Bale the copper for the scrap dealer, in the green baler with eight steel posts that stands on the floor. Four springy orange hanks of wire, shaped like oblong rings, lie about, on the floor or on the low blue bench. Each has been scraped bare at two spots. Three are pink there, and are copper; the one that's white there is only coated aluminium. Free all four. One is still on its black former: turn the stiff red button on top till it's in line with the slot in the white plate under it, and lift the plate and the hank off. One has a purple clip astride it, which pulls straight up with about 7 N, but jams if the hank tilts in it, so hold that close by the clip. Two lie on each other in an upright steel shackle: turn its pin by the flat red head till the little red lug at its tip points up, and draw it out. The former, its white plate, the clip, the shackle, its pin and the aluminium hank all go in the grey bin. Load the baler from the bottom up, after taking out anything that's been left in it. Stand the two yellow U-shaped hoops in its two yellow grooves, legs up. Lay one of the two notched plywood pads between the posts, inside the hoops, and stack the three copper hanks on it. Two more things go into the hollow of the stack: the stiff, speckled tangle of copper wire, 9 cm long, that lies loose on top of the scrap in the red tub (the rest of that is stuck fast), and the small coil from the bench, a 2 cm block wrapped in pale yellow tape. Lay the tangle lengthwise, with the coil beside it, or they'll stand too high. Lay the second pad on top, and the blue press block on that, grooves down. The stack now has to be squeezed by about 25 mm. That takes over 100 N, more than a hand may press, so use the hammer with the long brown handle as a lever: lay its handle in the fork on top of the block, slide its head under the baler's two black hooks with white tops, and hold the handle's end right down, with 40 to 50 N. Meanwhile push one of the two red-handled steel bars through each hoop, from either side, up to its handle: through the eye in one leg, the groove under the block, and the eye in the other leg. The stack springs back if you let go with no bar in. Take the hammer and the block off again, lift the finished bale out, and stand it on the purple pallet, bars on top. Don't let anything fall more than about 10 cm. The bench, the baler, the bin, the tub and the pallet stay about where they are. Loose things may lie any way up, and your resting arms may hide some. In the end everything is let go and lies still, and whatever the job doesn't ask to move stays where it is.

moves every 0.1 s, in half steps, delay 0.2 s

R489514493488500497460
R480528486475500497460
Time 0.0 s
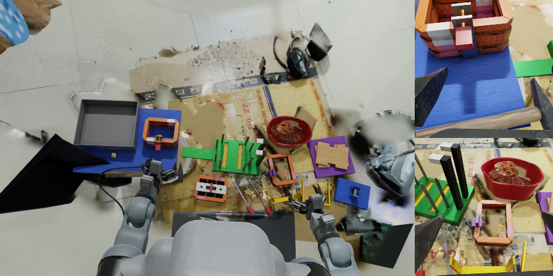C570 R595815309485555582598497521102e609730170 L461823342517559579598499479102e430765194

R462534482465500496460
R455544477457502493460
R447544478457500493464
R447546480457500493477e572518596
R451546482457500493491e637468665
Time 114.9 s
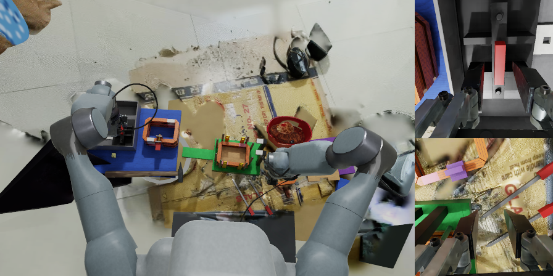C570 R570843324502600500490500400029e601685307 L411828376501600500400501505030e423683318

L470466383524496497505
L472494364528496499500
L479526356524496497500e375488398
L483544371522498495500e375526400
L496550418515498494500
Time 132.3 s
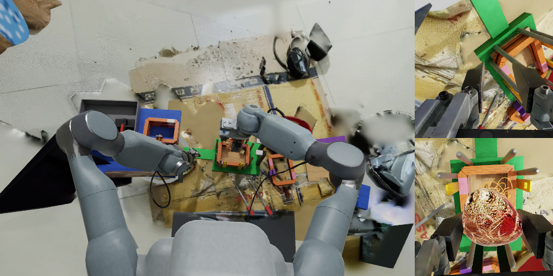C570 R532834358488599502509500600056e599718304 L495834345531591527553460575029e425687319

R508572499e466528504
R509532507
R506512501
hold
hold
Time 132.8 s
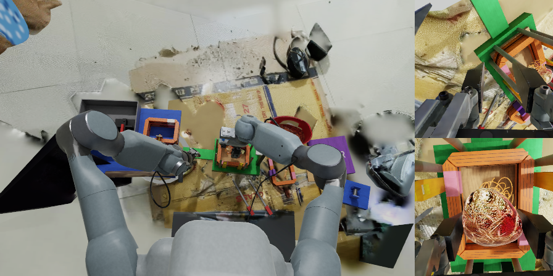C570 R534853357490599501510500599056e591725305 L495834345531591527553460575029e425687319

hold
R498512502
R498526502
R502532500
R504534500
R504528502
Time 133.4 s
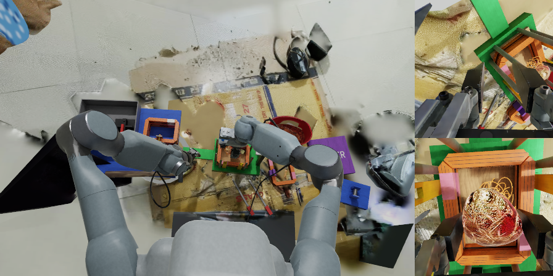C570 R534856357489599501510500600056e589727305 L495834345531591527553460575029e425687319

R504522500
R504518502
R502516500
R500508500
hold
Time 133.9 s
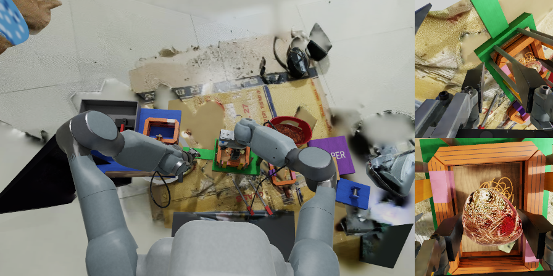C570 R534862358490599501510500599056e586731304 L495834345531591527553460575029e425687319

hold
hold
R500500500500500500514 L484488514495490505500
R502500500500500500507 L467476526491480511500
R502500500500500500505 L454454552490468517500
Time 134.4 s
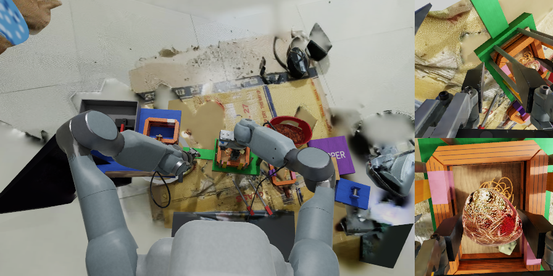C570 R534863357490599501510500599057e586731304 L494834344530592526552461576029e425686319

L442446557486460520500
R502476500 L440440568486460520500
R502454500 L436442568486460522500
R498428502 L436442572487458524500
R492414501 L438442570486458522500
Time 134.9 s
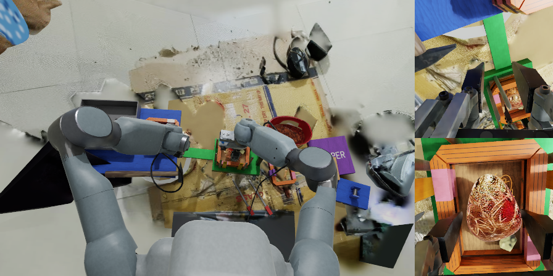C570 R535860357490600501510500599064e588730304 L479824354506598517530482594029e425677318

R490422501 L438444570488460522500
R490438501e519450510 L438446568488460522500e562476511
R494468497e505464511 L452460554492470515500e558482509
R502490502 L462468549497480512500
R504502498 L479484523497490506500
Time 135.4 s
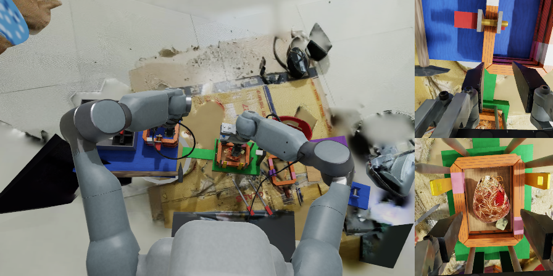C570 R534844357489599501511501599064e595719306 L464812365484599500498499600029e434670319

L497496512
hold
hold
hold
hold
